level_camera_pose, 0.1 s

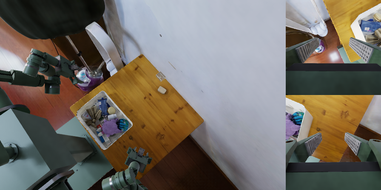R -7 1068 -26, 11 97 23, 90 0 -43, 65. L -386 1070 431, 26 96 6, 25 0 -97, 83. Camera 1239, 0 96 28, 100 0 0
R498767243511597523590500457065 L404768358526596506525500403083

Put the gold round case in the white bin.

R498767243511597523590500457066 L401767361525597507525500403085
